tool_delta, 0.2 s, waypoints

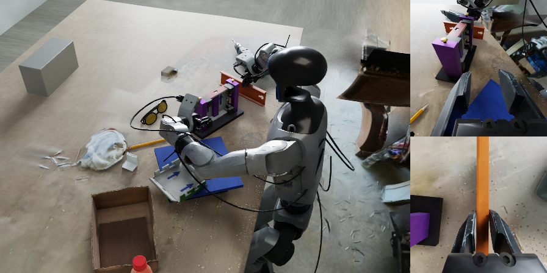R 163 987 1432, -36 87 33, 66 0 75, 16. L -1 892 1099, 58 37 73, 80 -9 -59, 36. Camera 1047, 0 66 75, 100 0 0

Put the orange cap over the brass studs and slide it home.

R505504496500502503484 L500500500500500500499
